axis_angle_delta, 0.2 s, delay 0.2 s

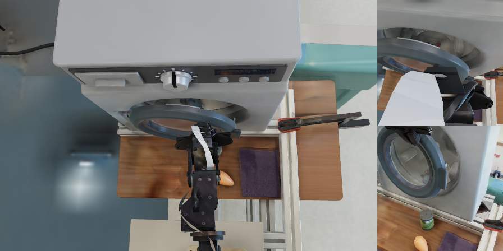R 291 38 305, 59 7 -80, 13 -99 0, 4. Camera 168 -4 927, 21 11 -97, 4 -99 -10

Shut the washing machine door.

position: 1.3 -0.5 -0.7; rotation: 0.38 -0.34 -0.86 2.0; gripper: 0.3
